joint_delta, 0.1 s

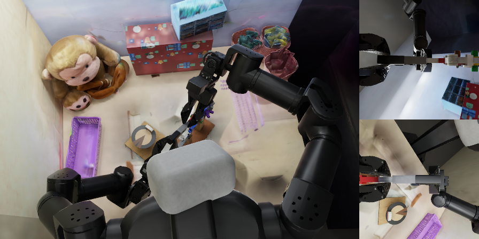R joints -76 -37 83 -88 -27 -2 87, 369 -32 258, -50 43 -75, 66 75 -1, 12. L joints -39 39 -102 -84 158 67 -83, 299 30 306, 59 -53 61, 66 75 1, 20. Camera 6 15 1266, 35 -2 -93, -10 -99 -2

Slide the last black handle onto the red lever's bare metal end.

R500500500500500500500488 L500493501508500503498480
